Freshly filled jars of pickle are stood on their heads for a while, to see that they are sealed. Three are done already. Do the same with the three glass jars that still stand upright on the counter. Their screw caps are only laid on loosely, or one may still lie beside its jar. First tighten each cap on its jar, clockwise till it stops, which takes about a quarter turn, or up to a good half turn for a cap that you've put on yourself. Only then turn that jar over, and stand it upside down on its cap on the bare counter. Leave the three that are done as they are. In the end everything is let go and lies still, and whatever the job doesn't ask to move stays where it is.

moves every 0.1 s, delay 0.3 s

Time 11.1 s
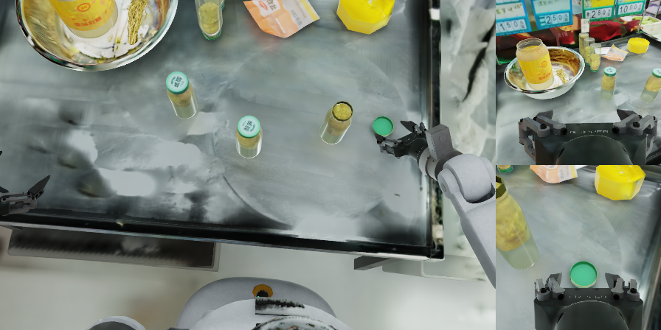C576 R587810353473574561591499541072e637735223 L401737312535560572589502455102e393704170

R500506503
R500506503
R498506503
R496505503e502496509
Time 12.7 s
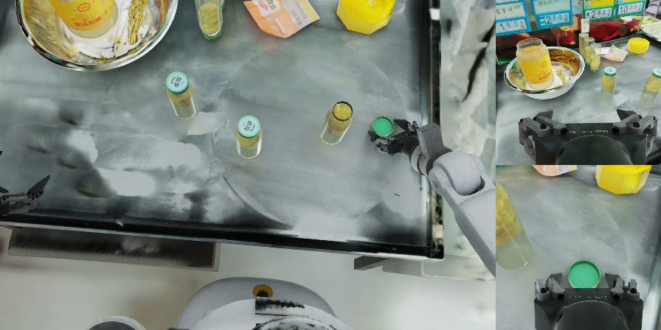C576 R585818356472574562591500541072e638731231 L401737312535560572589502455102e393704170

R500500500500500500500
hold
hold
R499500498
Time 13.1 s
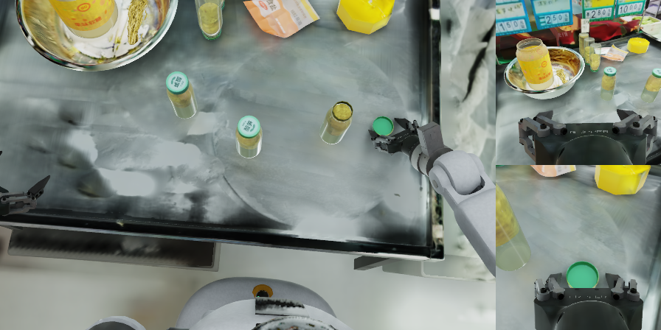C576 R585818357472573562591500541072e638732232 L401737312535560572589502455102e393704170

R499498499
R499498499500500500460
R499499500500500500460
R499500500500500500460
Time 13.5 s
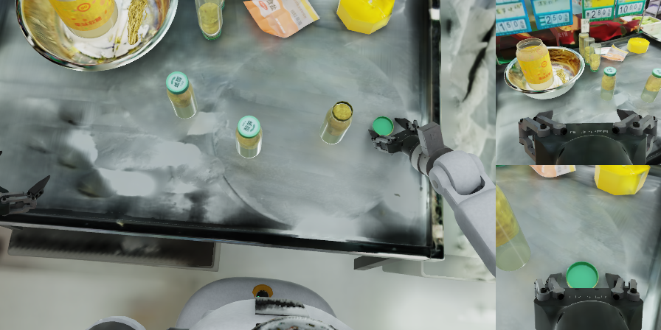C576 R585818357472573562591499541072e638732232 L401737312535560572589502455102e393704170

R500500499500500500460
R499500499500500500460
R500500500500500500460
hold
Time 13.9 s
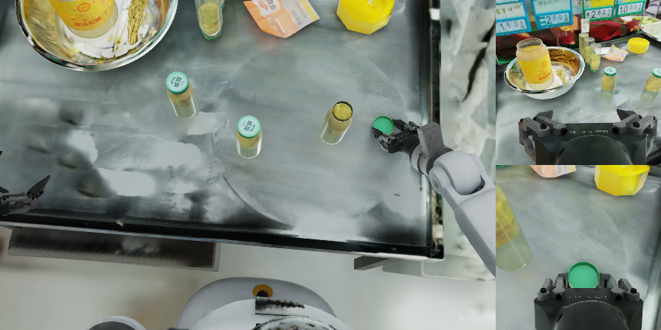C576 R585817357472573562591499541049e638731231 L401737312535560572589502455102e393704170

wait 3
R500480500
R500460500
R499448491508496503490
R496450479514492507490
R492462464513491508490
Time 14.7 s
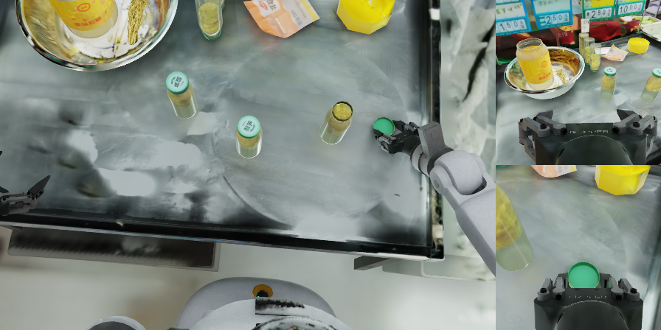C576 R585811356473574561591500541049e640728228 L401737312535560572589502455102e393704170

R485462464513492508490
R475460466514491509490
R469462467513491509490
R465464470512491510490
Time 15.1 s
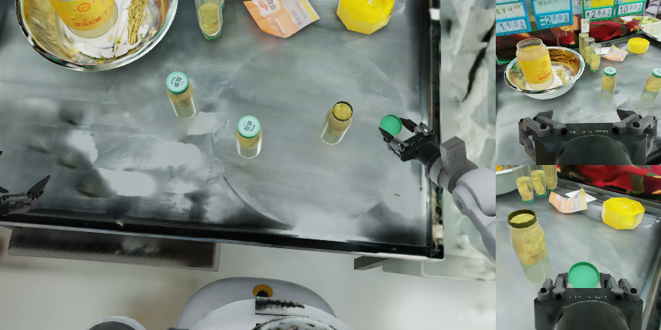C576 R581791347459556572586499550049e647715218 L401737312535560572589502455102e393704170

R462464472512491510490
R459466475511492510490
R456467477511492510490
R453468481511492511490
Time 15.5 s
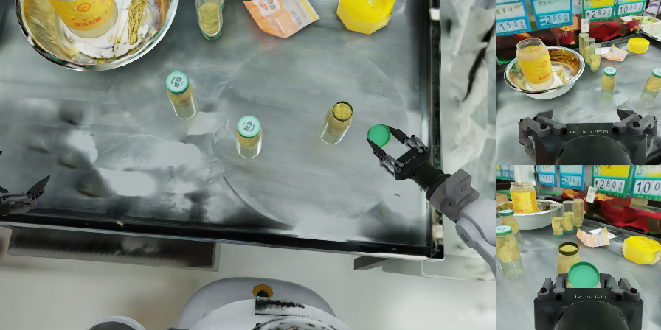C576 R568775337443534575580499561049e649707212 L401737312535560572589502455102e393704170

R451469484510492512490
R449469488510492513490
R449469491510491513490
R456474496509492512490
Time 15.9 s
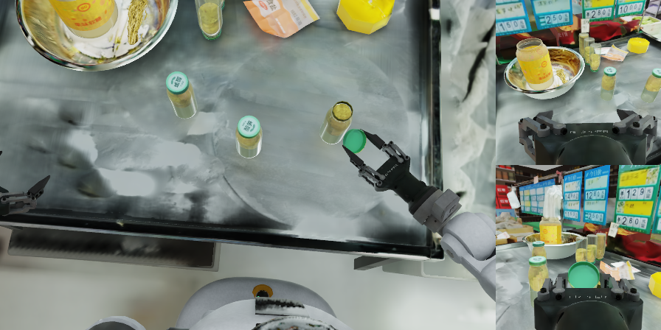C576 R550762330432513572572499569049e648711212 L401737312535560572589502455102e393704170

R465479501508494510490
R471484503506496509490
R479488502504497506490e486526505
R483491503504497505490
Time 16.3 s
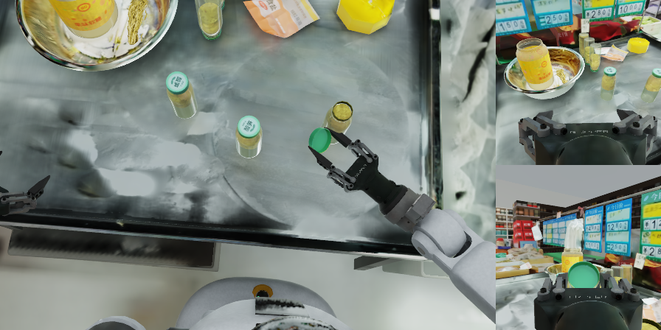C576 R532751328424493564564500577049e643724214 L401737312535560572589502455102e393704170

R485492505504498505490
R486494505503498505490
R488494504502498504490
R491495504502498503490
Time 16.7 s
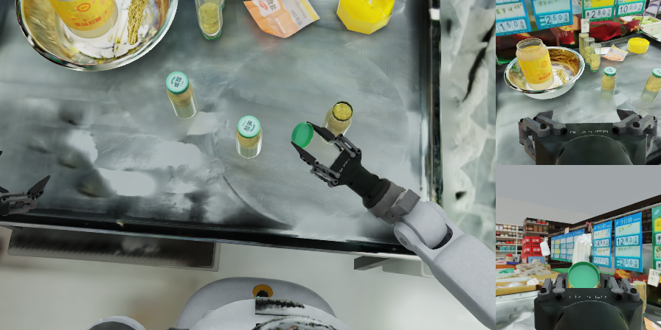C576 R524747329422483560561500579049e638733217 L401737312535560572589502455102e393704170

R492495503502498503490
R493496503
R494497502501499502490e491511499
R494496502e490512499
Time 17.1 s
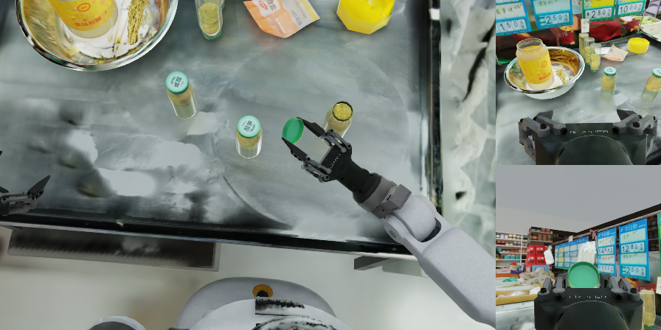C576 R521745331421478557559501581049e634738219 L401737312535560572589502455102e393704170

R494497502501499502490
R495498501
R498499501485495512490
R499499501468490522490
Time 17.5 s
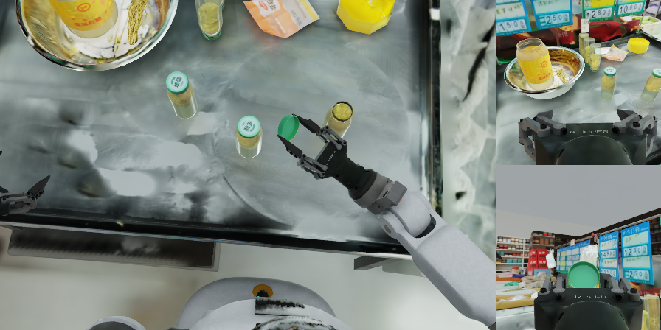C576 R518744331421475556557501582049e632741220 L401737312535560572589502455102e393704170

R498500499463487524490
R498499499463487524490
R499499500463488524490
R499500499463488524490e494507494
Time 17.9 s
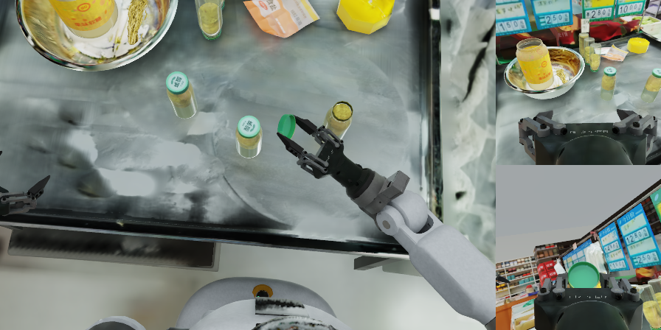C576 R518744332421474556541545579049e631743221 L401737312535560572589502455102e393704170

R499500499463488524490e493508492
R499499499462488525490
R499499500462488525490
R498499499463488524490
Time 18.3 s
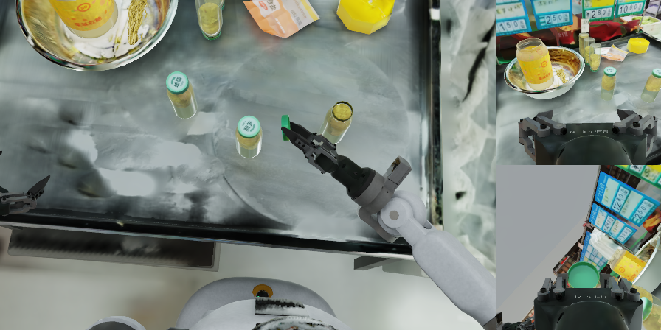C576 R518744332421474555503589545050e630744220 L401737312535560572589502455102e393704170

R498499498463488524490
R498499498463487525490
R498500497479492514490
R498501498495498502490
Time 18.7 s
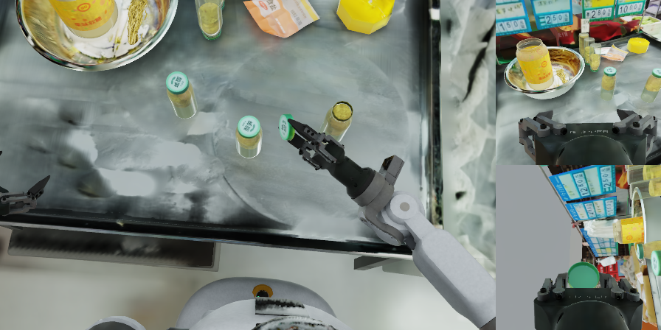C576 R519744333421474556463592490050e629745219 L401737312535560572589502455102e393704170

hold
hold
hold
hold
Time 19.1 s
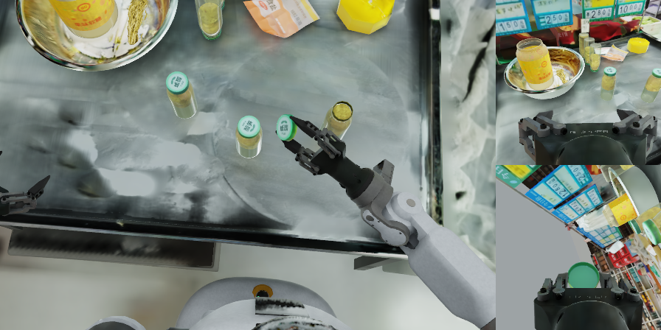C576 R518744332421474555453583471050e629744219 L401737312535560572589502455102e393704170

L506500504501502499500e497499503
L523498514502506497500e489497510
L547496526504512495500e478493522
L571495534506517492500e470489533
L590494534506520488500e465487544
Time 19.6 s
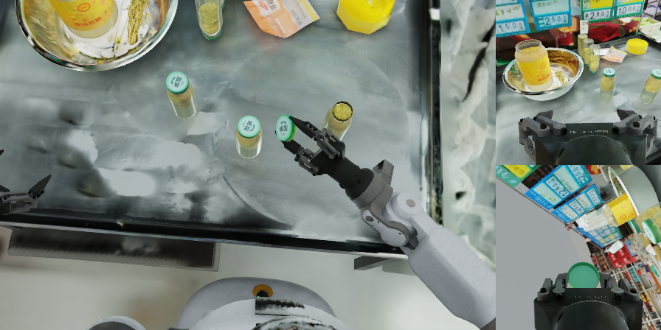C576 R518744332421474555453583471050e629744219 L404736314538558572588501453102e390703174

L602494530505521484500e463484554
L608493522503520481500e465482563
L609496513499517480500e469480569
L604500504495514480500e475480574
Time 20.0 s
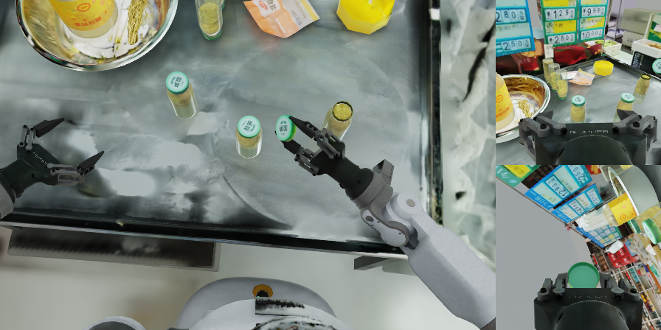C576 R518744332421474555453583471050e629744219 L439732327565542563572493431102e379698191

L594506497491511480500e483480575
L580513493487507483500e490481574
L567520491485503487500e497483569
L554524490485501491500e502486561
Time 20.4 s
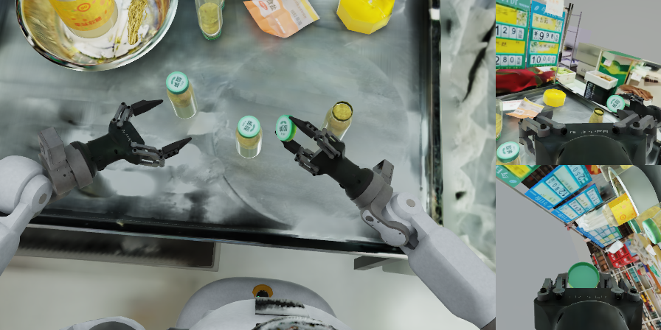C576 R518744332421474555453583471050e629744219 L481730330586522547552470420102e370690219

L540525489486500494500e505490550
L527520492490499496500e506492538
L515514495494499499500e504494523
L506507497e502498509
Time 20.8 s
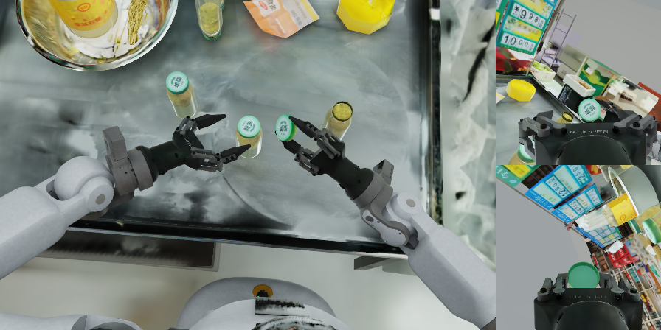C576 R518744332421474555453583471050e629744219 L503738326589519541545446428102e370685243

hold
hold
hold
hold
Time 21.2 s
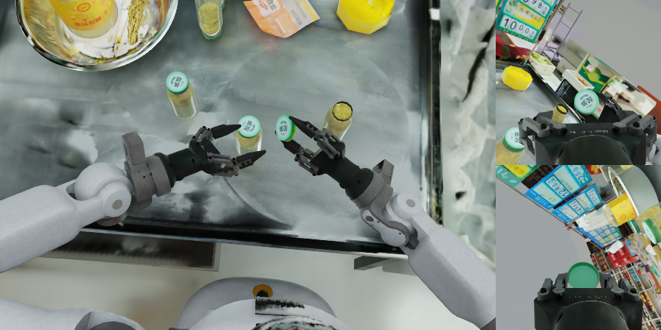C576 R518744332421474555453583471050e629744219 L507742325589521541545442432102e371683251

L506500502500500499468
L511501504500500500468
L513503505500501500475
L513502506500500500492
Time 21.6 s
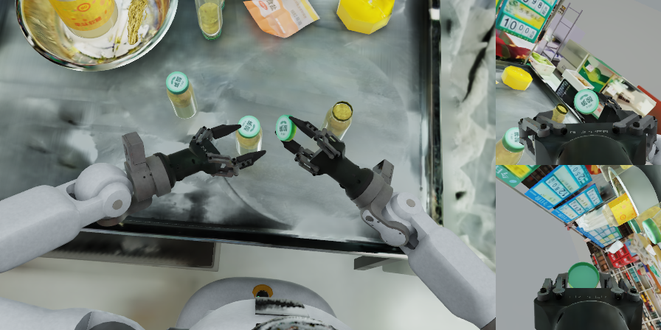C576 R518744332421474555453583471050e629744219 L508741325589520541544442431095e372683253

L513503506
L513502505
Re503496505 L509501504
Re504495506 L508501505
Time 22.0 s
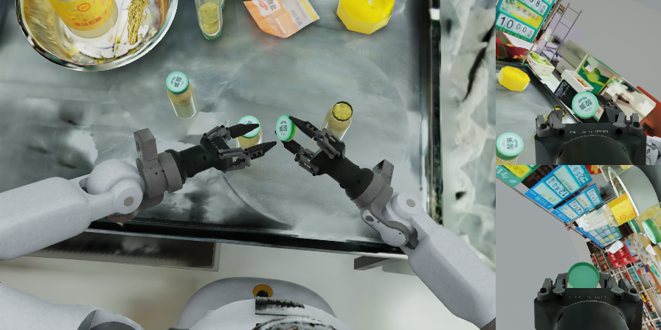C576 R518744332421474555453583471050e630744219 L513742327589520541545442432070e374681260

L510503506
L513503507
L512503508
L507501505500500500460
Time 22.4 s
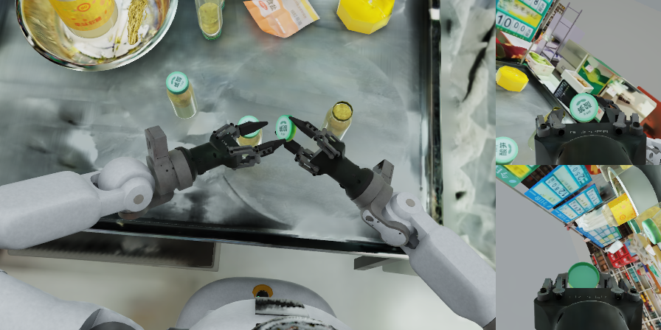C576 R518744332421475555453583471050e630743220 L518743328589520541544442432070e377681267

L502501502500500500460
L500501502500500500460
L501500501500500500460
R501500500500500500532 L501500500500500500460
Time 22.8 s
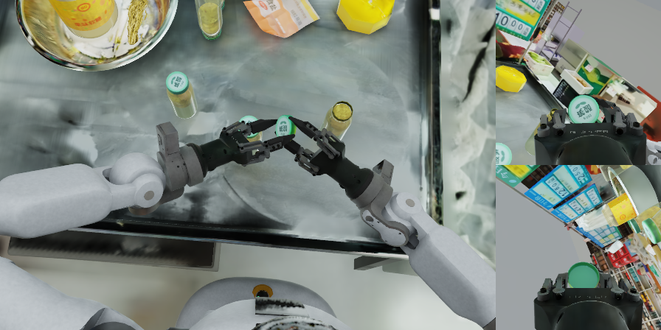C576 R518744332421474555453583471050e631743220 L521744330589520541545442432050e380680272

R501500500500500500532e503496504 L500500500500500500460
R505502497500500500528e506493502
R510504494500500500510
R511505492
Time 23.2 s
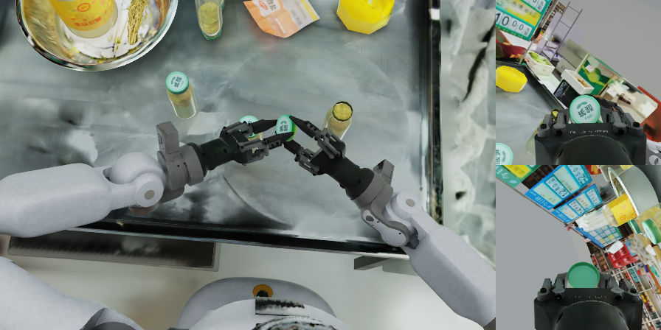C576 R518744332421474555453583471070e631742220 L521744330589520541545442432050e380680272

R510505493
R509504494
R509503495
R507503495
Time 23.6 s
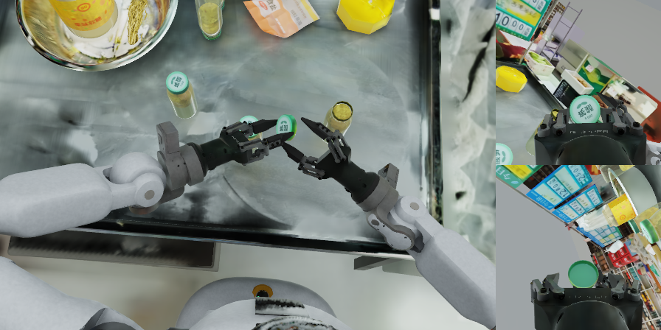C576 R522745329421474555453583471080e634739219 L521744330589520541545442432050e380680272

R506503496e507491502
R505502496e507491503
R505503496
R506502497
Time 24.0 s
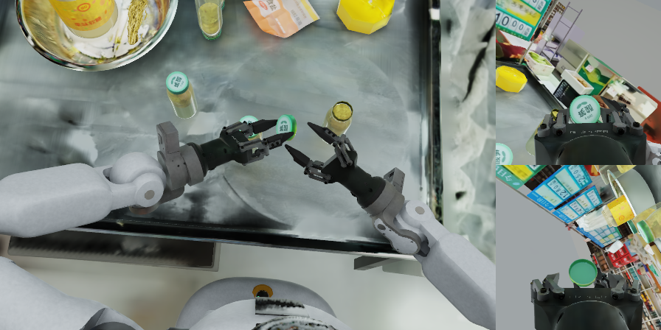C576 R524746327421474555452583471080e635737218 L521744330589520541545442432050e380680272

R505502497
R505503497
R505503497
R505503497e505492503
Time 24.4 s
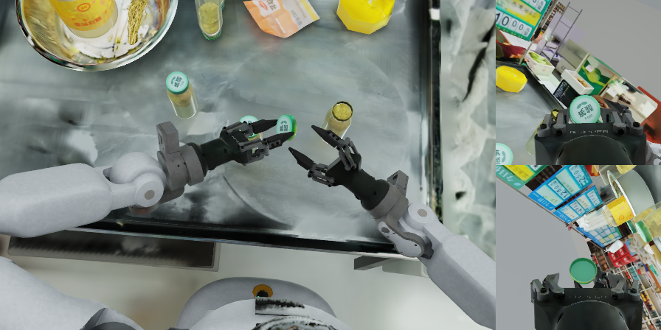C576 R526746326421474555453583471080e637735218 L521744330589520541545442432050e380680272

R505503497e506491504
R505503497
R505502498
R505502498
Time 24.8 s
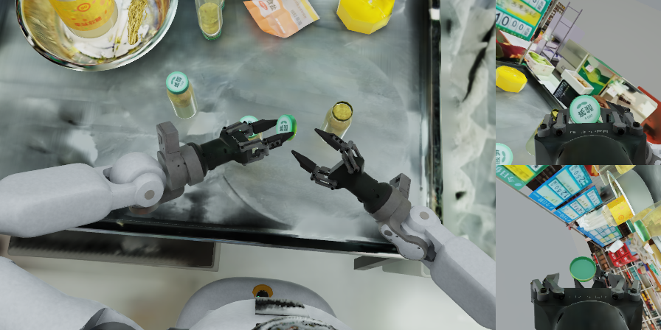C576 R528747325421474555452583471080e638733217 L521744330589520541545442432050e380680272

R504503497
R505503497
R504503498516505489500
R502502499533510479500e500500500
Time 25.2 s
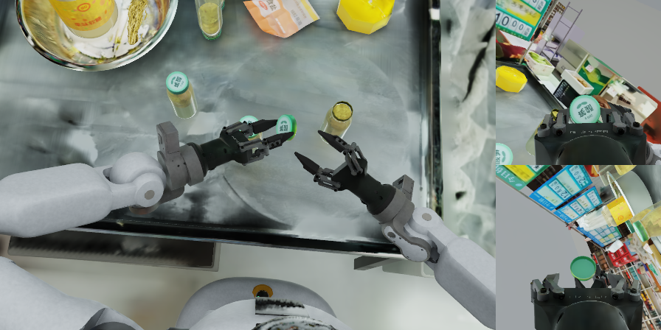C576 R529747324421474555453583472080e639731217 L521744330589520541545442432050e380680272

R502500502538513477500e499501500
R501500501537513477500
R501499501537512477500
R501500500537512476500
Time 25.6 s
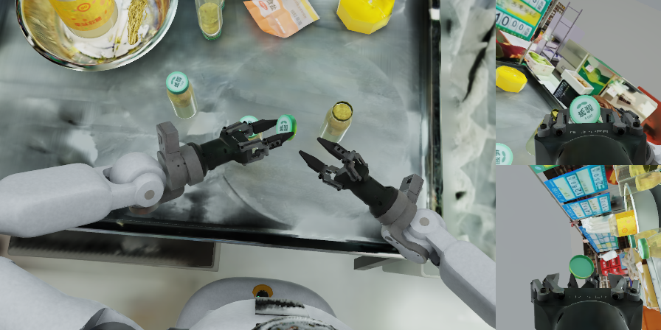C576 R530748323420474555476597510080e640731217 L521744330589520541545442432050e380680272

R501500501538512476500
R501500500538512476500
R501500501537513477500e497505495
R501500501537513477500e496506493
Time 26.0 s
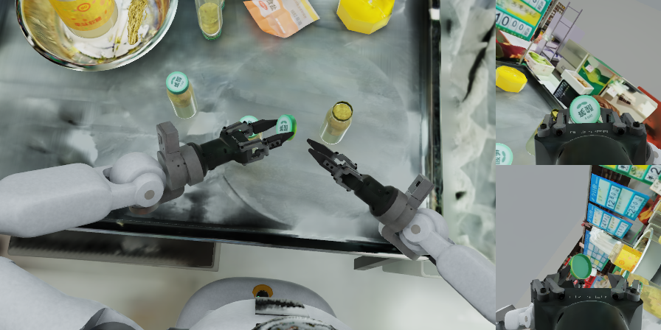C576 R530748323420475555517577561080e639731216 L521744330589520541545442432050e380680272

R500499500538512477500
R500498500538512476500
R501499500521507487500
R500499499504501498500e496506493
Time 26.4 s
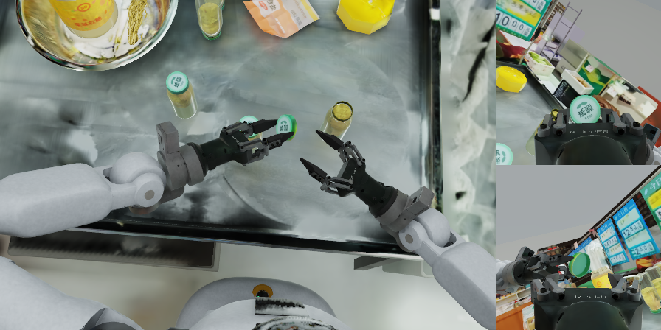C576 R530748323421474555551522583080e638732215 L521744330589520541545442432050e380680272

Re496506494
hold
hold
R499501499
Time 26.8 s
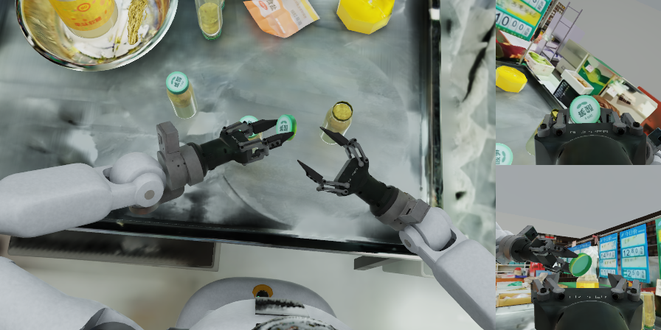C576 R530748324421474555557501582080e638733214 L521744330589520541545442432050e380680272

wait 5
R513491492
R525482484
R523468484
R514458489e515468484
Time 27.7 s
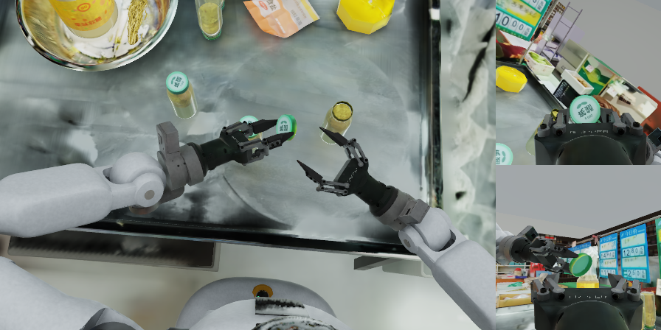C576 R531747322421474556557502582080e639731212 L521744330589520541545442432050e380680272

R507451493e511472487
R504451494
R501451495
R499451496
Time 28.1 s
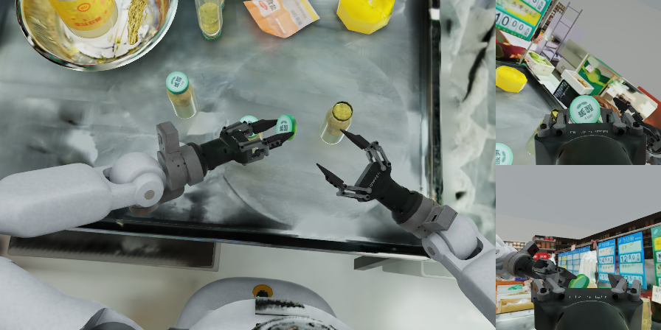C576 R539732318421474556557502582080e645718208 L521744330589520541545442432050e380680272

R498470497e505481498
R498489497e501497497
hold
hold
